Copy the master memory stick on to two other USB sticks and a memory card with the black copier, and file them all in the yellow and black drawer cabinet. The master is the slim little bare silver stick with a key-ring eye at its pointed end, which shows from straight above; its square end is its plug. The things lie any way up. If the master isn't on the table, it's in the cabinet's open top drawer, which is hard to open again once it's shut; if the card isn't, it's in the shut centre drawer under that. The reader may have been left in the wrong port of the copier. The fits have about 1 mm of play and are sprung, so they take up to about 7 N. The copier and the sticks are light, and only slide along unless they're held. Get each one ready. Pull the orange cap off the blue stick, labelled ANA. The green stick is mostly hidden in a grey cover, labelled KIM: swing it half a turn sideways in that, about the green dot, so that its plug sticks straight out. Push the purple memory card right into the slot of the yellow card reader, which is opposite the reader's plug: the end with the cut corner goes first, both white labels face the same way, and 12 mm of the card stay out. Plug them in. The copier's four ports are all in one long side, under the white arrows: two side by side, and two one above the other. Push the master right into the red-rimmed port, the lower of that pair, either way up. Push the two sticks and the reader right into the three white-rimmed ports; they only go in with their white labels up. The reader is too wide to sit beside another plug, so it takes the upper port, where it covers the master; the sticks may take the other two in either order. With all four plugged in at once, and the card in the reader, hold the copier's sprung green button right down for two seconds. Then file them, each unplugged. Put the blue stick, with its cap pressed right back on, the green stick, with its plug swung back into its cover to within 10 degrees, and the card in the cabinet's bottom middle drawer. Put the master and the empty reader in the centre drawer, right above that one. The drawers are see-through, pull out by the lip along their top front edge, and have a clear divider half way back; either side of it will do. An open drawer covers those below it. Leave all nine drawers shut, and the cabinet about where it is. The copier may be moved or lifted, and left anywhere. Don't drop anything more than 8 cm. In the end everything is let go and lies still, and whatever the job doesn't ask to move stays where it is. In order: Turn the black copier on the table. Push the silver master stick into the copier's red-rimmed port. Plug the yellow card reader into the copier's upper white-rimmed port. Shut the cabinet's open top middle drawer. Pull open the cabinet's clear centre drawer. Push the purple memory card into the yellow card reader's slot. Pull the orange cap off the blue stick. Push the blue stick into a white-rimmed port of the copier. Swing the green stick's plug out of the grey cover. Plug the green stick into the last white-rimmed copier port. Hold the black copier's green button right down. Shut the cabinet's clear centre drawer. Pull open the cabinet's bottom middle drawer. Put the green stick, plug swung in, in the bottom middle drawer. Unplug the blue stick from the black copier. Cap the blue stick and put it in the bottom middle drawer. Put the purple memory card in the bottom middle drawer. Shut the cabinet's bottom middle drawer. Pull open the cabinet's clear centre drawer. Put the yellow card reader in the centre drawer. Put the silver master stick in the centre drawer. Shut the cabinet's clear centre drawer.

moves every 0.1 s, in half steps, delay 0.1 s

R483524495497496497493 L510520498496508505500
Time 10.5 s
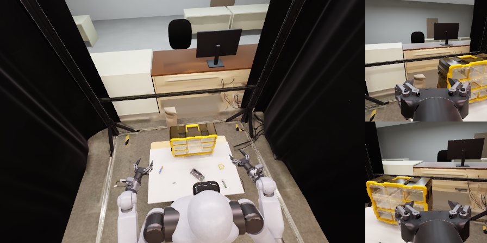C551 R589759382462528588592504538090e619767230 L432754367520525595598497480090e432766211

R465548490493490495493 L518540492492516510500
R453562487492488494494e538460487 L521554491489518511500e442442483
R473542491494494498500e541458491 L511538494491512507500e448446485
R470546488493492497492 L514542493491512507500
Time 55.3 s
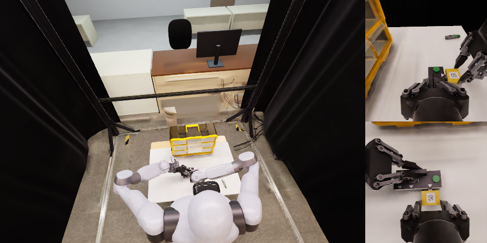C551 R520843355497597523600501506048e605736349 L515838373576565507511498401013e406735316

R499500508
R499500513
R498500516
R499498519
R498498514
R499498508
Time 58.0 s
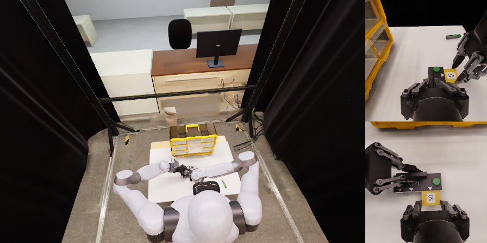C551 R519843358497597523600501507048e605735349 L515838374576565508512498401013e406735316

R501498507 L502500496
R500498506 L502500494
R500500504 L502500494
R500500504 L502500494
R500500504 L502500494
R500500504 L502500494
R502500505 L502500494
R502500505 L502500494
R500500504 L502500494
R502500505 L502500494
R501500503502500501514 L502500494
R502500501502500501511 L502500494
R503500493500500500507 L503500497
R502504479 L499498508
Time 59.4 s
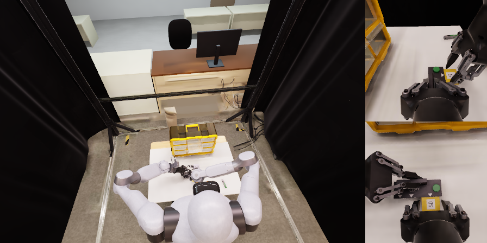C551 R519842360497597525600502506058e605734350 L516838372576565506511497401013e406735316

R502474475499494497500 L499498508
R504446474502490494500 L499500508
R499446487510480491500 L500500506
R500462496516472487500 L498500506
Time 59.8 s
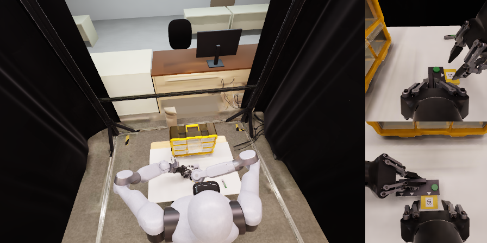C551 R520835359499596528600499510058e605731351 L516838373576565507511497401013e406735316

R501470498517468485500
R503472499515466485500
R503472503518468484495e467452523
R506472502518468484495e462446523
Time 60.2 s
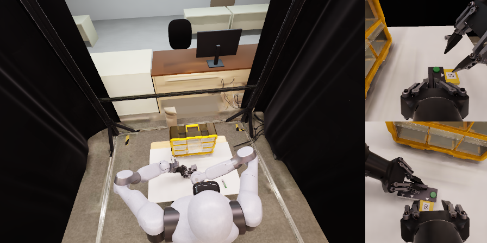C551 R520827364501590543594484531056e600723354 L515838373576565507511498401013e406735317

R505472504518468484491
R509474504518468484493
R506474502518468484490
R507474503518468484493e467454512
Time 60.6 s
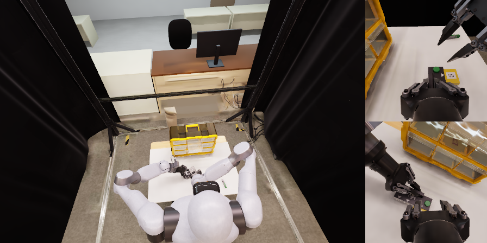C551 R521821368500583555585471544047e595715357 L515838373576565507511498401013e406735317

R506474502518468484491e466452510
R507474503518468482494
R507476503517470481491
R509476504516470483493
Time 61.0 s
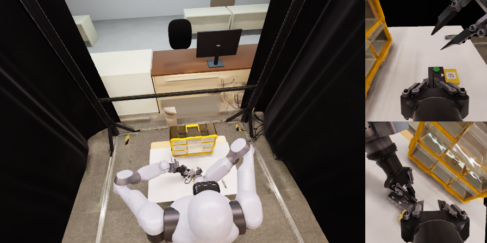C551 R521814372495574567570455555037e589706359 L515838373576565507511498401013e406735317

R508474506518468484490
R509476504518468482493
R509476504518470482491
R511476505517470481494e508482497
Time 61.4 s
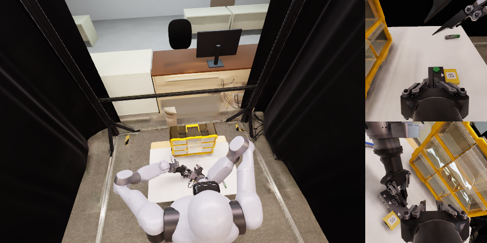C551 R521806376486563576549437560025e587699359 L515838373576565507511498401013e406735317

R511476505517470481491e519484495
R513478505518472484494
R511478505518472484491
R512480507517472481493
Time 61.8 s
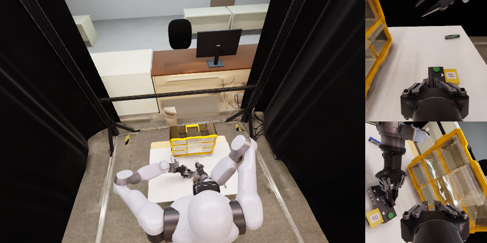C551 R522799381476553582529424558015e589694358 L515838373576565507511498401013e406735317

R510478506517470481493e532478490
R510476506518470482500e542482487
R517480507516474483492
R512478507516472483494
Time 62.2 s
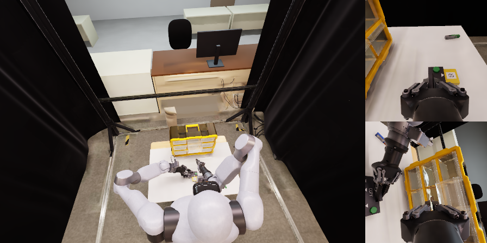C551 R521792384464544582508414550001e593687356 L515838373576565507511498401013e406735317

R513476510518472484500e510458487
R511478509518472482500e511462485
R514482514518474482500
R511480520518476484500
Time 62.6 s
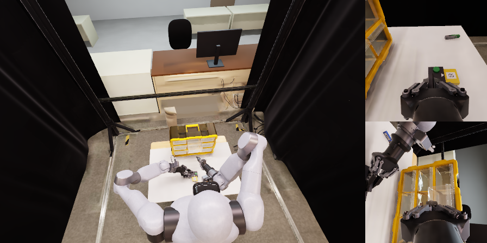C551 R521785388451536579489407536000e594678353 L515838373576565507511498401013e406735317

R511492520509486489500
R510502517502494494500e509490493
R505506513e515500495
R506506511
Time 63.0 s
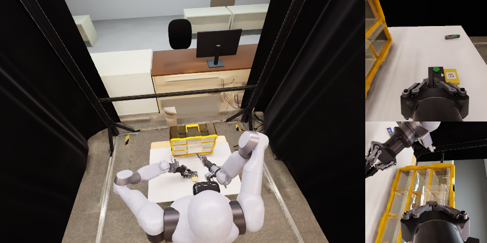C551 R522783392446535577483406530000e593673351 L515838373576565507511498401013e406735317

R501504509501500498500
R503506508
R501506507499498497500
R501506503
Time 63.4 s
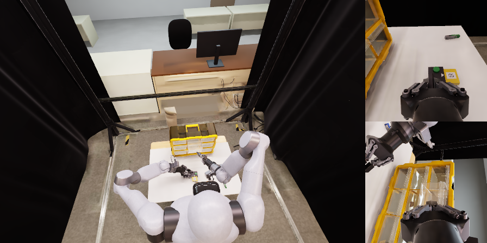C551 R522783395446534577482406529000e594673351 L515838373576565507511498401013e406735317

R505508498
R505510493e508506501
R505510493e508506501
R505510493
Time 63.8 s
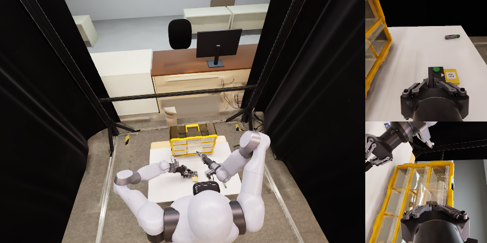C551 R522782396446534577482406529000e594672351 L515838373576565507511498401013e406735317

R504510491
R503508493
R502506494
R503506497
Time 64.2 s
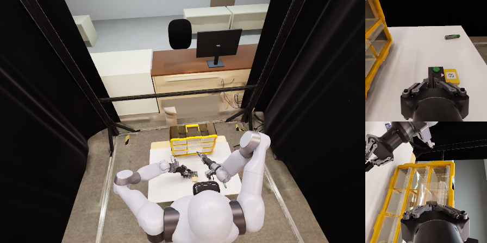C551 R522783395446535577482406529000e594673351 L515838373576565507511498401013e406735317

R503504497
hold
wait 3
R499500513
R496500524
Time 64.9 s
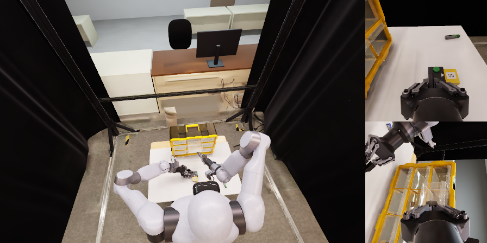C551 R523784395446535577481407530000e594673351 L515838373576565507511498401013e406735317

R495496537
R493492538
R492492551e512500496
R490492565e514502497
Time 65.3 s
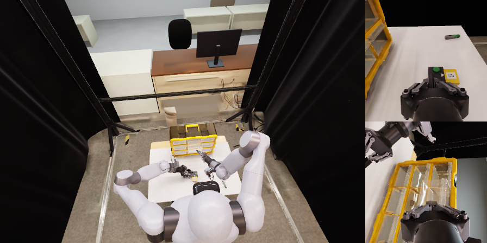C551 R522785401447536576481407531000e594672351 L515838373576565507511498401013e406735317

R492490572
R493490564
R493492549
R494492541e509508499
